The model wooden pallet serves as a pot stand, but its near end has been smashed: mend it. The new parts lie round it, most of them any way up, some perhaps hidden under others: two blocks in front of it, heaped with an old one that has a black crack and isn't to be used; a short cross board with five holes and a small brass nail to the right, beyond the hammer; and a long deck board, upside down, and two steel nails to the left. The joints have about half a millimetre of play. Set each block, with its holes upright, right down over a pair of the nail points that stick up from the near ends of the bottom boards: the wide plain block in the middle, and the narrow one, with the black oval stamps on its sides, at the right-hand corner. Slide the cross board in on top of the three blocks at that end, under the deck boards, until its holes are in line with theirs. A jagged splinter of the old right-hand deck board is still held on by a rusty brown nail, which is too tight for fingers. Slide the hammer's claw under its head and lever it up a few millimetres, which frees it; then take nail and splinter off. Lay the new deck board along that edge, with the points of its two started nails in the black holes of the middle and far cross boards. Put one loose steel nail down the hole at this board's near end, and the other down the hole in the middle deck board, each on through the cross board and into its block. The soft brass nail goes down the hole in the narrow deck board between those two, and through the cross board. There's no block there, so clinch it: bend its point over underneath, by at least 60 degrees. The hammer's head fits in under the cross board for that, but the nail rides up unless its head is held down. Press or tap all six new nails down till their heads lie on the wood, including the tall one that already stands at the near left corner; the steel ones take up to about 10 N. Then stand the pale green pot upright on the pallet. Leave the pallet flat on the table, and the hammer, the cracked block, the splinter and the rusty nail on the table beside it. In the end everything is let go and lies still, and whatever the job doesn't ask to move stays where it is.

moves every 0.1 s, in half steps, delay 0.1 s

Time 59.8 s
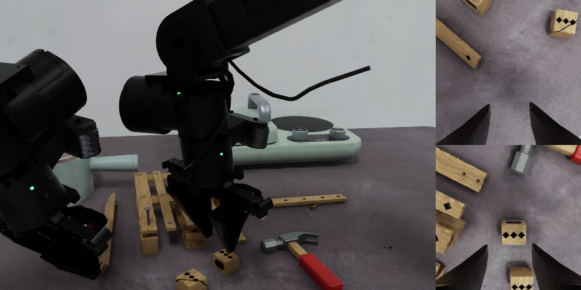C518 R503572365511599512563502422040 L467568346527590533578500437035

R508510497497502496500
R506508497
R506506497
R504504499
hold
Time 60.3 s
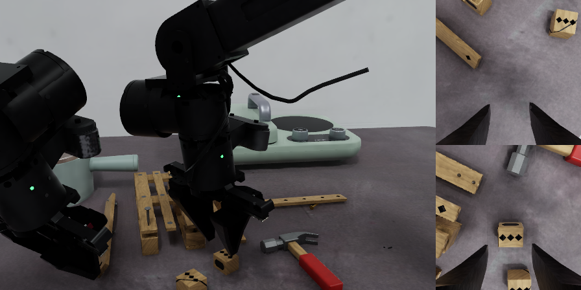C518 R504573365513599511563500422040 L467568346527590533578500437035

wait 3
R504520502
R507538505
R503538506
R499528506
